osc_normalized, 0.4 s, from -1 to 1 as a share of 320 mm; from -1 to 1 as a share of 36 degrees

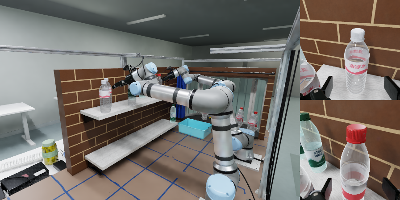R 819 -289 600, 71 56 -42, 62 -79 0, 87. L 748 323 617, 87 25 -42, 27 -96 0, 88. Camera -125 1032 774, 61 -76 -22, -78 -62 0

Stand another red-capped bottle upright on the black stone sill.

[0.014, 0.012, -0.010, 0.000, 0.000, 0.000, -1.00, 0.000, 0.000, 0.000, 0.000, 0.000, 0.000, -1.00]
